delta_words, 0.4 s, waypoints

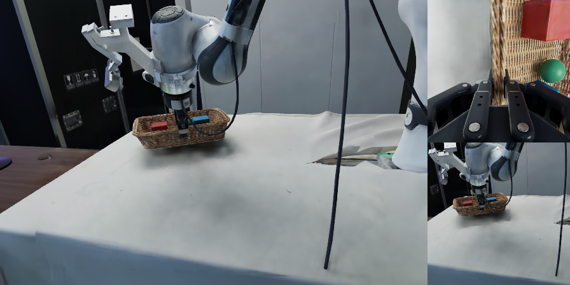R -116 271 767, -8 90 43, -16 -44 89, 13. Camera 350, -3 38 93, 100 9 0

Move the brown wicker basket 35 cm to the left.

R left 48 up 4 near 149 tipaway 0 close 13
